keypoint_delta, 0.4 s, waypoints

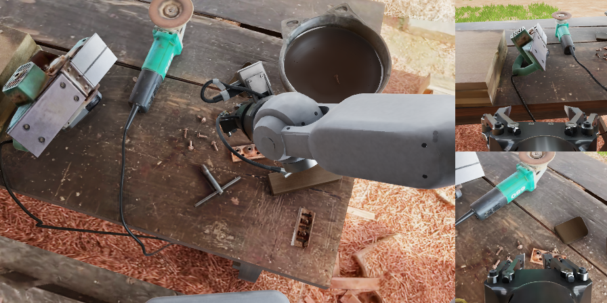R 0 747 409, -29 81 51, 87 0 49, 27. L -484 716 161, 27 59 76, 94 1 -34, 88. Camera 861, 0 92 40, 100 0 0

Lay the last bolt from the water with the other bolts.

R602499571518511498533511488
